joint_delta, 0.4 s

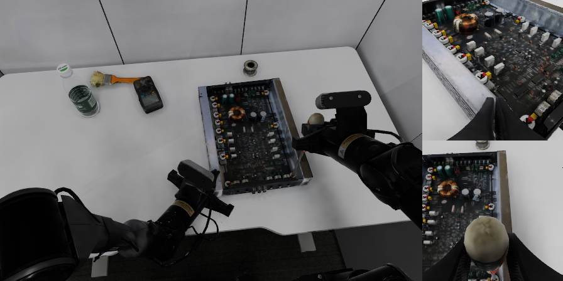R joints 13 61 -34 -16 23 22, 294 -266 216, 73 7 -68, 6 -100 -3, 28. L joints -68 120 -44 -37 -50 15, 272 -61 62, 72 -53 -45, -60 -80 0, 0. Camera 16 -33 700, 48 -4 -87, -9 -100 0

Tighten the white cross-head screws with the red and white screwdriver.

R616518514211615934472 L503514512502530499500
